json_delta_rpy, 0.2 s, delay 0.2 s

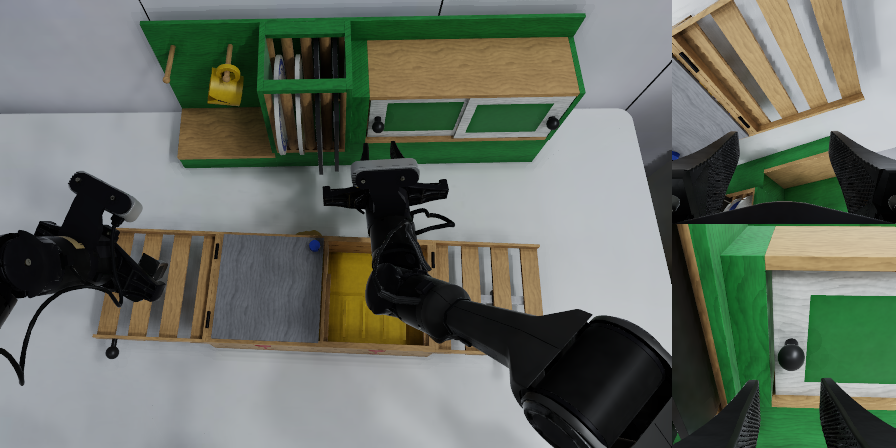R 481 -78 148, 97 1 -24, 1 -100 1, 31. L 340 247 161, 32 -19 -93, 51 86 0, 70. Camera 137 -3 799, 35 -1 -94, -5 -100 0

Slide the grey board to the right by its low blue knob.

{"right": {"position": {"x": -9.3, "y": 9.6, "z": -0.7}, "rotation": {"roll": 6.0, "pitch": 5.2, "yaw": 4.9}}}
